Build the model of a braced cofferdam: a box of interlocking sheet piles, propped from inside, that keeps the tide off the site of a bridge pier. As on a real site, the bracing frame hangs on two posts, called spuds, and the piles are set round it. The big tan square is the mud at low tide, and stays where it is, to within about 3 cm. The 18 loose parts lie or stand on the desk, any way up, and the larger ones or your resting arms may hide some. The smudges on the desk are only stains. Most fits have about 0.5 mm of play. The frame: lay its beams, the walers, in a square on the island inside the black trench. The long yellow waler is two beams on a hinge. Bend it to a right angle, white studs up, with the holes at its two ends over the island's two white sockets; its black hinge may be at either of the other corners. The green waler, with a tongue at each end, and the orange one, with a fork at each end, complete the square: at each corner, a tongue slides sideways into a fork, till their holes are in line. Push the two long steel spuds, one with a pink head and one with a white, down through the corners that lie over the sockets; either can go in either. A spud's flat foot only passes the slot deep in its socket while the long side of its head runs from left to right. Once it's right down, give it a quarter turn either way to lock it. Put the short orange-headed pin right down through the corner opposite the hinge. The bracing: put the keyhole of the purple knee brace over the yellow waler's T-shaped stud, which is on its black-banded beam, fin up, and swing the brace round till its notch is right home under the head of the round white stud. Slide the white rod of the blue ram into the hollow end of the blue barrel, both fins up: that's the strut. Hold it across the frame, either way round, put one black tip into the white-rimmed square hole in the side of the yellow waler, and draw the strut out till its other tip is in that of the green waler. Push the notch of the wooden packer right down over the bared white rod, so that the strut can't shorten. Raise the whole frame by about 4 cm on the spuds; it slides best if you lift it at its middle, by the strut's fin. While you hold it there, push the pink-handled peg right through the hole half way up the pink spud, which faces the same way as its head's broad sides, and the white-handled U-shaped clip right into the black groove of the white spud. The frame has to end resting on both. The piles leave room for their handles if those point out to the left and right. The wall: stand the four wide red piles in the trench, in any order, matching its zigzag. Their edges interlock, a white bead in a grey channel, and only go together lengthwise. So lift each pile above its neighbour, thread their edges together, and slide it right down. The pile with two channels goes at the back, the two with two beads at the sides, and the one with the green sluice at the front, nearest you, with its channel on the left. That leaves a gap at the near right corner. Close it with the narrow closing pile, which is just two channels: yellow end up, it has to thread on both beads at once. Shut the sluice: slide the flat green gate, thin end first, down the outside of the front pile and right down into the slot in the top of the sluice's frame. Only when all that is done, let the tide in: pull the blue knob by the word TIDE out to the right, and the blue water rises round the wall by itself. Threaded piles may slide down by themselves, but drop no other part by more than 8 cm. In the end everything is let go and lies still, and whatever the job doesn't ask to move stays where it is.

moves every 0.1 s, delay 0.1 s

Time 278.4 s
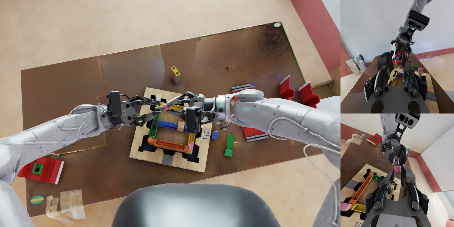C574 R497688309402520508497452588017e590615263 L493684308596473511516514402020e398644257

L478514500489496501500
L488512499485494500500
L495511499483493500500
R509506493497502498490 L498508498482493500500
